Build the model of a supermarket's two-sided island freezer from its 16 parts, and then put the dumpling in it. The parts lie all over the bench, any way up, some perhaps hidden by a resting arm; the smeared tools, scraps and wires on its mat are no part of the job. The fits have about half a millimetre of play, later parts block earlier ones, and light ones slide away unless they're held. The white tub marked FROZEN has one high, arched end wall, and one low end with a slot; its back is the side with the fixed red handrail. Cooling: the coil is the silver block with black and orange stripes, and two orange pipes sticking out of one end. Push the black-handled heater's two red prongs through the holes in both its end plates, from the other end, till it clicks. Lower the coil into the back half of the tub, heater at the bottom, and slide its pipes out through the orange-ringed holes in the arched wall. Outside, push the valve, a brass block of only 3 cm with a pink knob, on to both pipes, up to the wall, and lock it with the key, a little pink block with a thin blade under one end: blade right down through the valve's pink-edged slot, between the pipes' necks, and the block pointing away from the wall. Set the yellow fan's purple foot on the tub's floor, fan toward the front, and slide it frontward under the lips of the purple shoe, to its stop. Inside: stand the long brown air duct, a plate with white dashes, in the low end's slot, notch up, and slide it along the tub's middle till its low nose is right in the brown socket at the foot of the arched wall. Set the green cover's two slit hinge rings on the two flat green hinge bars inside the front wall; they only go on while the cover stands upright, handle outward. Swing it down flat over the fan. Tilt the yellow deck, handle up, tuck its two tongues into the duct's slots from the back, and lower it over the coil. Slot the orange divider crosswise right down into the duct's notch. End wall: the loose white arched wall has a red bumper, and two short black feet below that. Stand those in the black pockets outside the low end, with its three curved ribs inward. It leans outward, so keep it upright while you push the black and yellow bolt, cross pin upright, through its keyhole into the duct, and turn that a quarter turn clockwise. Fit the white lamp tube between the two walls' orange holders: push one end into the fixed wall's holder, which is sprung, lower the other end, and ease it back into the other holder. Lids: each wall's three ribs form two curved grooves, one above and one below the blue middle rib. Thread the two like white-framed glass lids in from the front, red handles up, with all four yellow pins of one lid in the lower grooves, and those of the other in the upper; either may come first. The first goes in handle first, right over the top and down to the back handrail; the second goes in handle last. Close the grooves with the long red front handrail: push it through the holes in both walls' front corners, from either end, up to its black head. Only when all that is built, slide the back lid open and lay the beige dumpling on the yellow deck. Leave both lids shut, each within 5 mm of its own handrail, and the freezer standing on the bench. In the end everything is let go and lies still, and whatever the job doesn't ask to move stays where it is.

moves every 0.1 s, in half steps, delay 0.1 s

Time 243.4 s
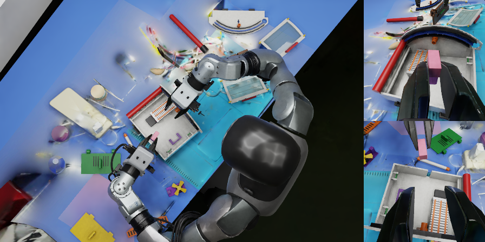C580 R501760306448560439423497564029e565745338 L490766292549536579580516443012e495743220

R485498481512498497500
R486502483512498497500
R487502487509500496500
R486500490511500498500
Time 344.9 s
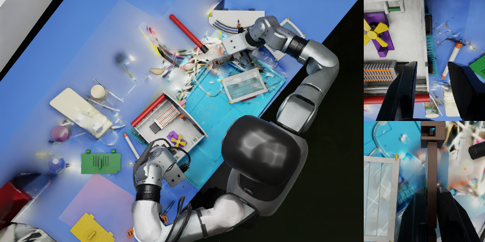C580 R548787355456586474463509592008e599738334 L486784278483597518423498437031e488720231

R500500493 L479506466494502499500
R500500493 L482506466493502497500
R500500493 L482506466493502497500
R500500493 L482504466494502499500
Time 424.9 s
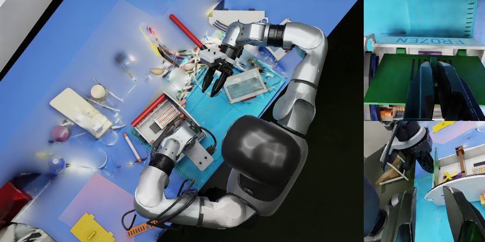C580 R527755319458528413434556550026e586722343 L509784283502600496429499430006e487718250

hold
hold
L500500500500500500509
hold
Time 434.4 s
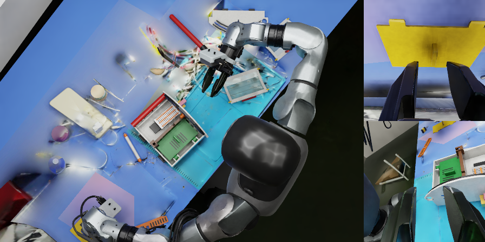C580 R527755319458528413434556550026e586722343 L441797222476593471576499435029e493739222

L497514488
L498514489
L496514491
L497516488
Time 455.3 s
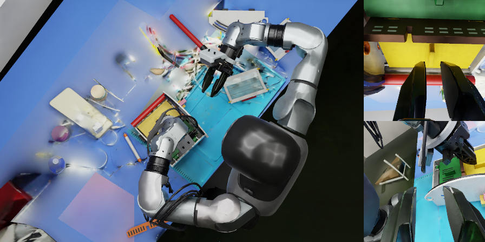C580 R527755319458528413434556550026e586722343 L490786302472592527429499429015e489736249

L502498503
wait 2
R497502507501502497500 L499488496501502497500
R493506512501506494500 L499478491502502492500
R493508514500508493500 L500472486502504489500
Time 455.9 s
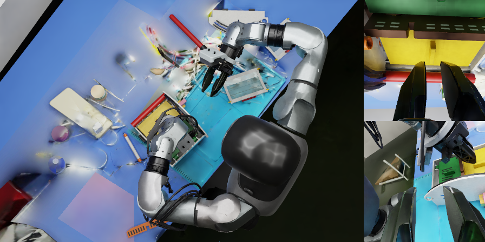C580 R527755319458528414435556550026e586722343 L490785302473592528430501429015e488735248

R493510514501508490500 L503472483501506487500
R491510516501508490500 L503470483501506487500
R492510517499508491500 L504470485500504486500
R494510516500508493500 L504476488499504488500
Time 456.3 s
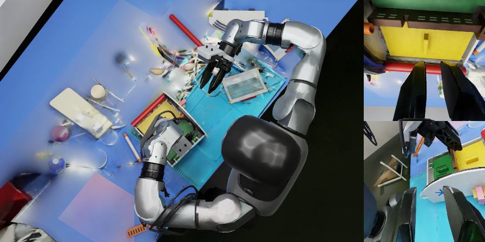C580 R526756322455530416440560554026e585722343 L489779300480594529430506429015e487732244

R492510520501510490500 L504476485501506483500
R489512524498514487500 L501476480502506477500
R490514528498516482500 L502474477503506472500
R491512523498514487500 L504480485502506477500
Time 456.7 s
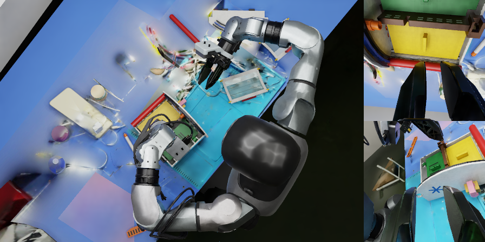C580 R524758325452533419448563557026e584723343 L490775297490595530429514431015e487729241

R491510523496516486500 L506482484502504474500
R491512526494518484500 L505480482504504471500
R491510526493518483500 L503480479505504468500
R492512527491520482500 L506478479506504465500
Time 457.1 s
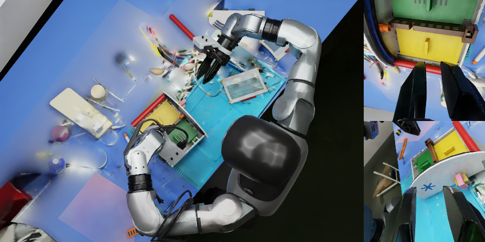C580 R523760330447537424460569561026e582723344 L490772294506595532431527433015e486727238

R493512529488522479500 L507478478505504461500
R493510522489518483500 L508482483505502468500
R495504511493510490500 L508482480506502465505
L511480476507502460505
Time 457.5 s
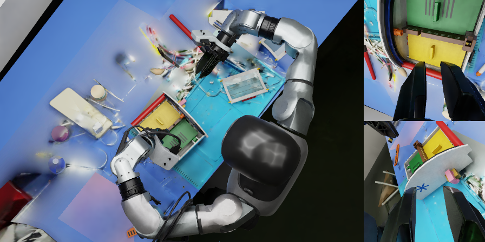C580 R522761334443539428474575561026e580724344 L491769291525591534437542435016e486726237

L508480473508500454500
L508478473511498452500
L507480474511494452500
L505482475512492453500
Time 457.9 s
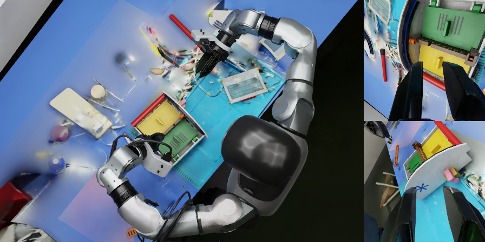C580 R522761334443539428476576560026e580724344 L493765287547579539452560436020e487727237

L505484475513488455505
L504484478513486455505
L504478481513482455500
L502476484513480458500
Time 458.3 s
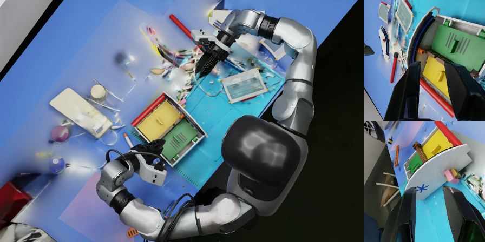C580 R521761334443539428476576560026e580724344 L495763283564561547475574437024e487732235

L502484482508482458500
L504490481506482458500
L501490483503480457500
L498494482500478457500
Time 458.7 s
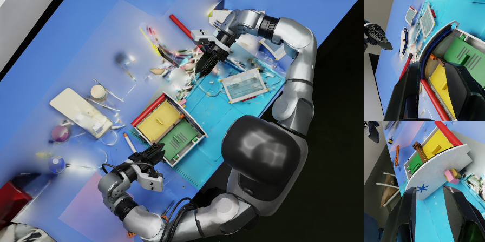C580 R521761334443539428476576560026e580724344 L497760281571541557502580440024e489735231

L493498483497478456505
L489502481496476457505
L487504480496476457500
L485506481496476457500
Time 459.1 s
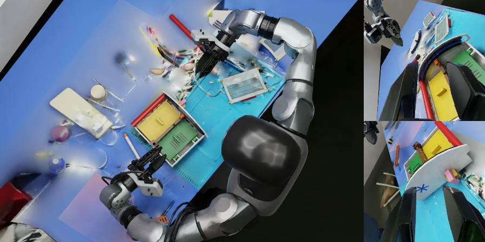C580 R521761334443539428476576560026e580724344 L497758278571523567530576442029e490737226

L486506478501474458500
L484502477505474461500
L487498473512472463500
L488494472514474467500e532530462
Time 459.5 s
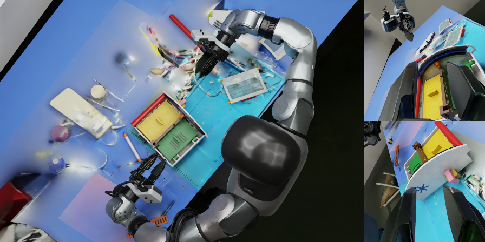C580 R521761334443539428476576560026e580724344 L496758275563505578557564449029e494741221

L490492471517474467505e537530461
L490490471518474469505
L496490472518478469500
L496492472517478465500
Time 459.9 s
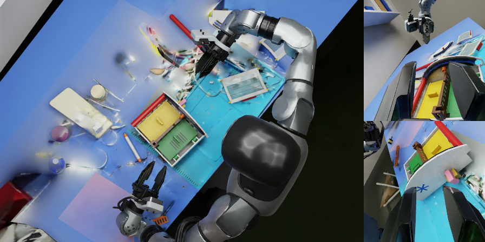C580 R521761334443539428476576560026e580724344 L495757271548485586577554466033e500746215

L499494474515478461500
L499496474512480461500
L499498474509478460505
L499502474505476461505
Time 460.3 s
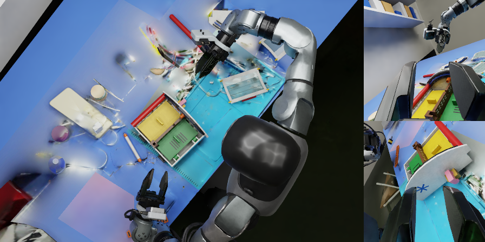C580 R521761334443539428476576560026e580724344 L494755267531467589591536481034e506749210

L499506474502474463500e543498464
L499510474497472463500e545496463
L499508477495472467500
L500504478495472467500
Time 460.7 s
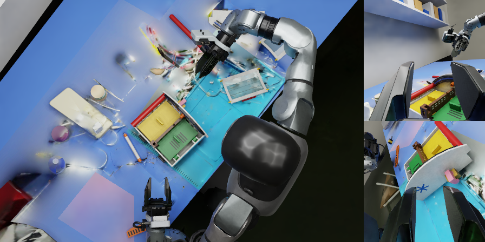C580 R521761334443539428476576560026e580724344 L493755262505461592599513500038e512748204

L503508476493470468500
L508510476493470468500
L508512476492470469505e537478473
L509512474491470468505e542478472
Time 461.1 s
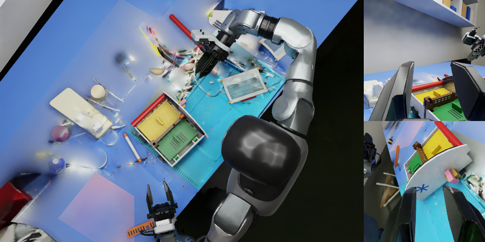C580 R521761334443539428476576560026e580724344 L491756259480464591598494519039e516744200

L506512477492470469500
L504510481492470469500
L507514478489468469500
L509514477489470469500
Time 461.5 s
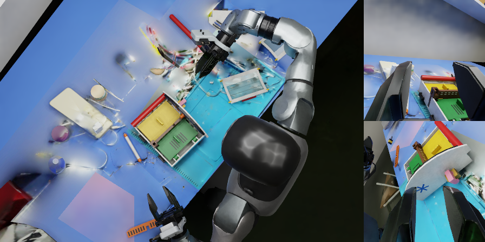C580 R521761334443539428476576560026e580724344 L490757256457473586590479538042e521741196

L511514476490470471500e545476482
L509518477489468469500e551476483
L507520478487466470500
L508518483487470473500
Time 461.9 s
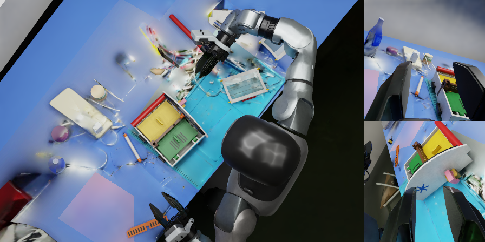C580 R521761334443539428476576560026e580724344 L489760251435489575574466558042e528737193

L510522479485468474500
L511524476484466472500
L512526475482466473500
L512528475482466473500
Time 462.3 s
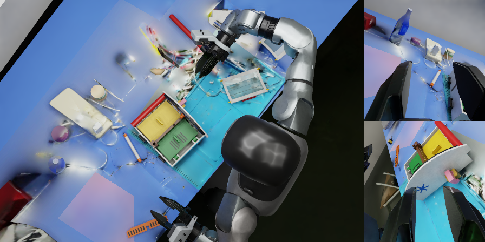C580 R521761334443539428476576560026e580724344 L488762247420504560554462575042e534734192

L512530475481464474500
L512532475481464474500
L513522484485478481500
L513524484486480483500
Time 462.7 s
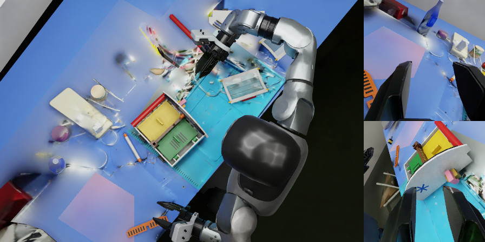C580 R521761334443539428476576560026e580724344 L487767242409521536528465590042e540734192

L514528478484476479500
L515526483486478483500
L513526484486478483500
L514530481484476484500
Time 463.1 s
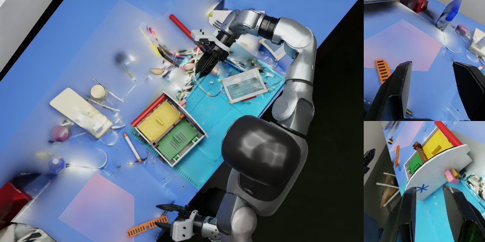C580 R521761334443539428476576560026e580724344 L486771239407530521512470595042e542736192

L515530483486478483500
L516532484486480483500
L516534484485478481500
L517536482485476481500
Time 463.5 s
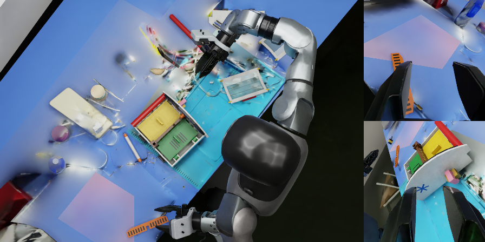C580 R521761334443539428476576560026e580724344 L485775236407537505496477597042e544741194

L518540483483478482500
L518542483484482484500
L519544485484484484500
L517540486487484484500
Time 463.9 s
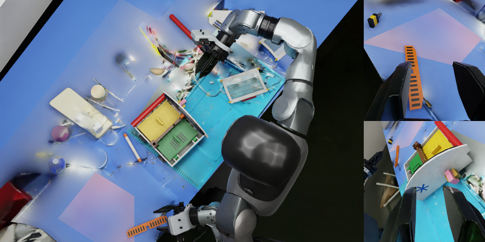C580 R521761334443539428476576560026e580724344 L485779234410542491483483597042e545747197

L518532491491488487500
L517530493492492488500
L517530493493496490500
L517530496494496492500
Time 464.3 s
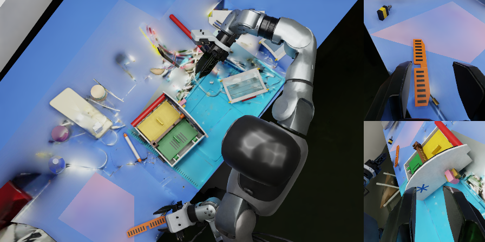C580 R521761334443539428476576560026e580724344 L485784233413545481474489596042e545752200

L517530496494498492500e523510513
L515526497494498492500e526510514
L512520497494498494500
L512518497494500494500
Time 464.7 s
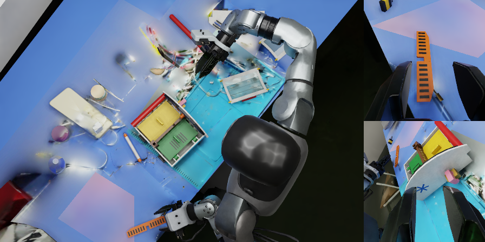C580 R521761334443539428476576560026e580724344 L485789233415547477470491595042e547755203

L512518499497500495500
L513516498497500495500
L513516498
L513516498497500495500
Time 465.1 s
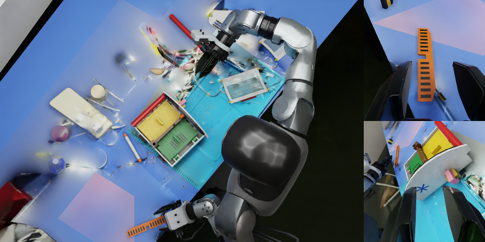C580 R521761334443539428476576560026e580724344 L485791232415547475468493595042e548756204

L512514499e518504509
L514514500497500495500e519504511
L513512498495500496500
L513514498495500496500
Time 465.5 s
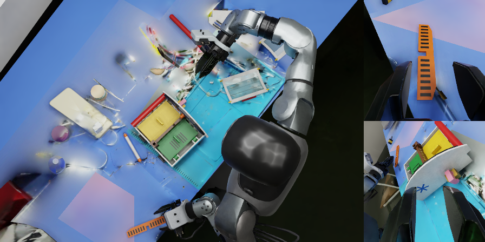C580 R521761334443539428476576560026e580724344 L485793232416548474467493594042e549758206

L512514499
L513514498
L512512499497500495500
L512510499
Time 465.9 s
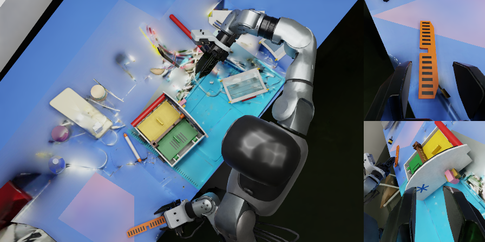C580 R521761334443539428476576560026e580724344 L485794232417548473466495594042e549758207

L512510499
L515510497
L514508500e515498504
L514506500e515498504
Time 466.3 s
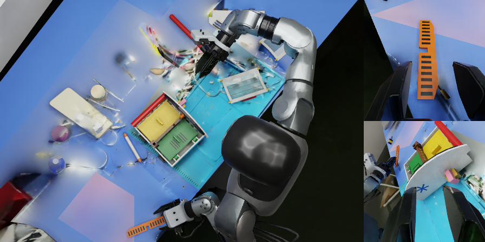C580 R521761334443539428476576560026e580724344 L484795232417548472465495594042e549759208

L514504500
L515504497
L516504499
L514504500
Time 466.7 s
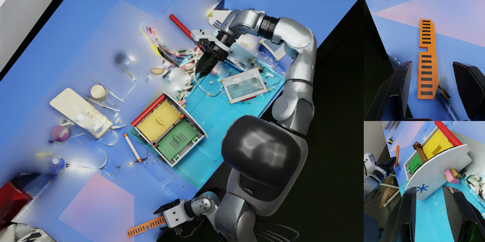C580 R521761334443539428476576560026e580724344 L484795232417548472465495594042e550759208

L514504500
L514504500
L514504500
L514504500
L514504500
L514504500
L511502502
L507502503
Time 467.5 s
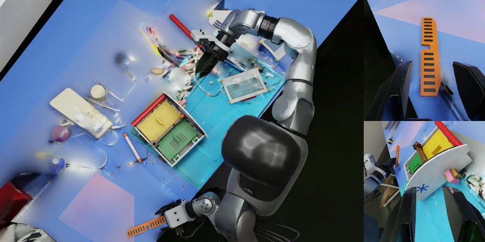C580 R521761334443539428476576560026e580724344 L486796232418549471466497594042e550759208

hold
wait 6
L489506495498498501500
L479514490496498501500
L479512490
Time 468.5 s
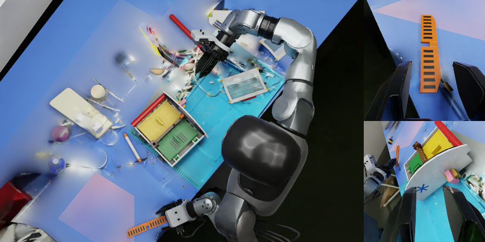C580 R521761334443539428476576560026e580724344 L485797232417549472466497594042e550759208

L481512489
L481510489
L479510490
L486506493
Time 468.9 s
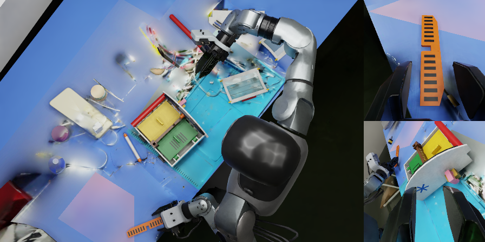C580 R521761334443539428476576560026e580724344 L482799231418549471466498594042e548760209

L486506493
L484506494
L481506493
L480506492
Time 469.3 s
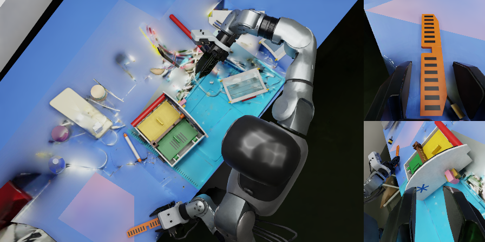C580 R521761334443539428476576560026e580724344 L481800230418549471466499594042e547761209

L486506493
L493504493
L497504495
L498504494
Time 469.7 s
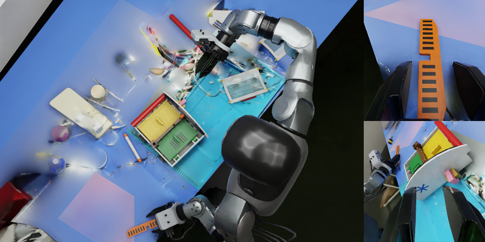C580 R521761334443539428476576560026e580724344 L478800230417548471466498594042e546761209

L498504494
L498504494
L499504496
L499504496
L499504496
L501504497
L501504497
L501504497
L501504497
L501504497
L501502497
hold
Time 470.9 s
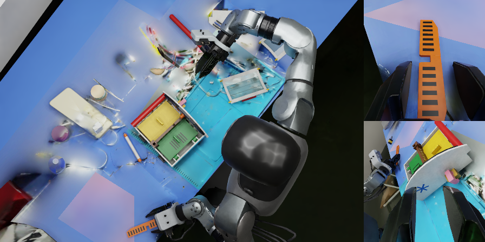C580 R521761334443539428476576560026e580724344 L478800230417548471466497594042e546762209

hold
hold
L502502499499500498460
L502502499499500498460
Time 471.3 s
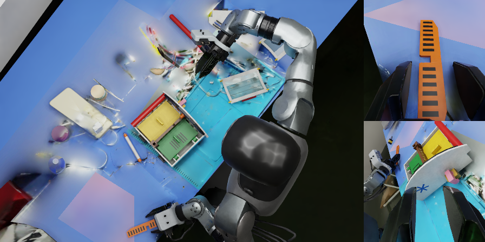C580 R521761334443539428476576560026e580724344 L478801230417548471466497594042e546761209

L502502499497500499473
L502502499498500501477
L502502499500500500477
L502502499500500500477
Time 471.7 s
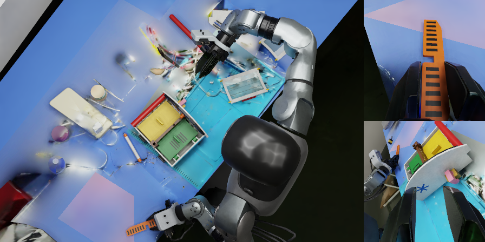C580 R521761334443539428476576560026e580724344 L478801229417548471466498594023e546761209

L507492503
L511482505
L512472507
L509466511
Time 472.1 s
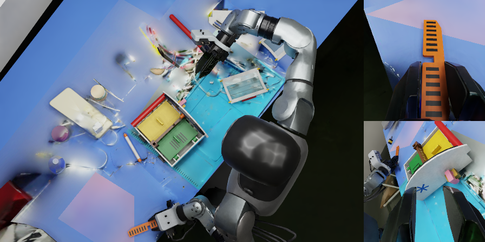C580 R521761334443539428476576560026e580724344 L479800229418549470465500594023e546761209

L502472511503502505490
L498482508503502505490
L494488506502502506490
L496490505
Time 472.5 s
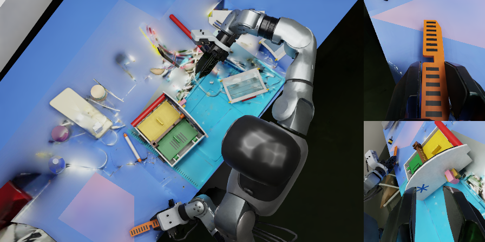C580 R521761334443539428476576560026e580724344 L481797230419550470465499594023e547760208

L495490503
L495490503
L495490503
L496490505
L495490503
L495490503
L496490505
L496490505
L495490503
L492488513504506507490e497500499
L482484538515516512490e492502498
L471472572528530520490e484504498
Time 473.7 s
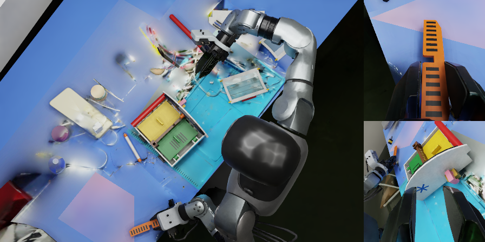C580 R521761334443539428476576560026e580724344 L481797230418549470465499594023e547760208

L463456604540542528490e477506501
L464442627547550534490e471508503
L475426639553558539490e466508503
L489412639554562541490e465506502
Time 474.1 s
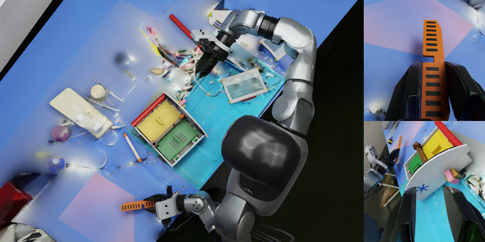C580 R521761334443539428476576560026e580724344 L475790249408539504494475597023e542761208

L506402628552560542490e465504502
L518398613548556540490e468504502
L527404590542550537490e473504503
L527418566535540532490e478502503
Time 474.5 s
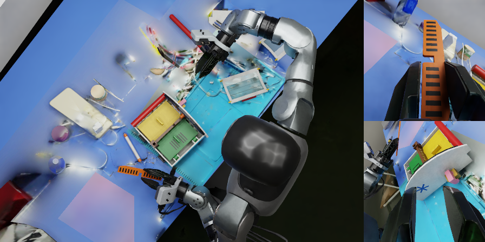C580 R521761334443539428476576560026e580724344 L477776270412513545534453581023e537762208

L521440542526526521490e485502503
L511462519516512513490e492502503
L504476507510504508490
L501478504507502507490
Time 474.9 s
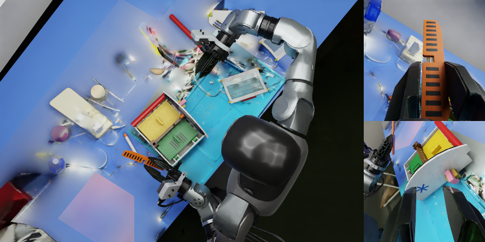C580 R521761334443539428476576560026e580724344 L481769276418499558550448570023e534762208

L501480504506502506490
L501480504506502506490
L501480504506502506490
L499482503506500506490
L499482503506500506490
L501484502506500506490
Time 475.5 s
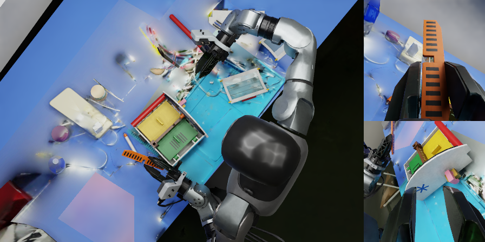C580 R521761334443539428476576560026e580724344 L481768276419499558550448569023e534762208

L501484502504500507490
L501486502503500505490
L501486502
L501488502
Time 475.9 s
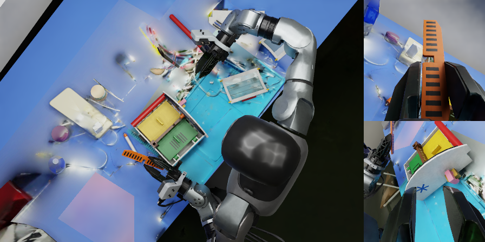C580 R521761334443539428476576560026e580724344 L481768276418498558550448569023e534762208

L499488503505502504490
L499488503
L501490502
L500490500
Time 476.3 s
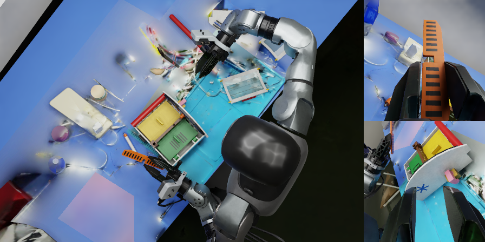C580 R521761334443539428476576560026e580724344 L481768277419497558551448569023e534762208

L500490500
L500490500
L500490500
L500488500
